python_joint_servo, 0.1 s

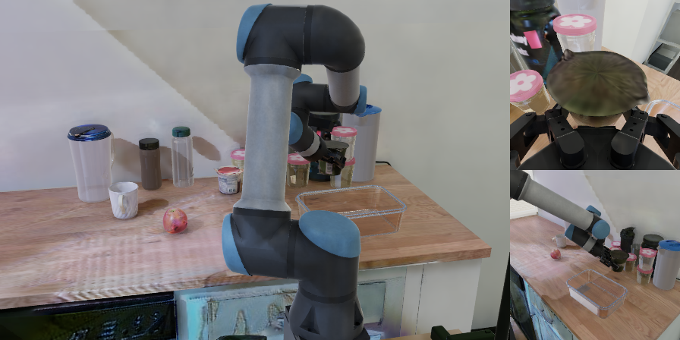R joints -203 -67 98 6 111 196, 590 -201 138, 54 -62 -57, -75 -66 0, 72. Camera -929 338 710, 92 -19 -35, -20 -98 0
arm.servo_j([-3.546, -1.168, 1.719, 0.110, 1.931, 3.412])
arm.gripper.move(0.072)

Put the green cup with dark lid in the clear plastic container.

arm.servo_j([-3.633, -1.212, 1.854, 0.049, 2.179, 3.579])
arm.gripper.move(0.033)
